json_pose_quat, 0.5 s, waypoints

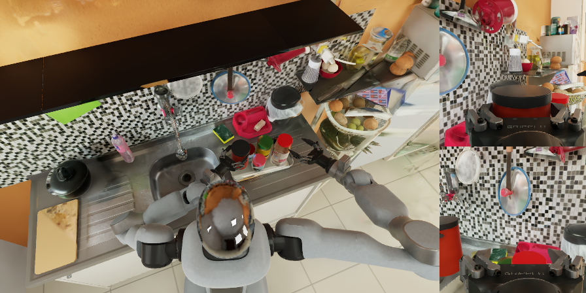R 429 -348 278, 77 61 -20, 62 -78 0, 89. L 436 -105 253, 72 -70 1, -70 -72 1, 83. Camera -177 11 1243, 54 -1 -84, -5 -100 -2
{"right": {"position": [0.429, -0.348, 0.278], "rotation": [0.208, -0.731, -0.255, -0.598], "gripper": 0.089}, "left": {"position": [0.436, -0.105, 0.253], "rotation": [0.269, 0.653, -0.264, 0.657], "gripper": 0.083}}

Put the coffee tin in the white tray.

{"left": {"position": [0.449, -0.117, 0.244], "rotation": [0.251, 0.658, -0.252, 0.664], "gripper": 0.066}}
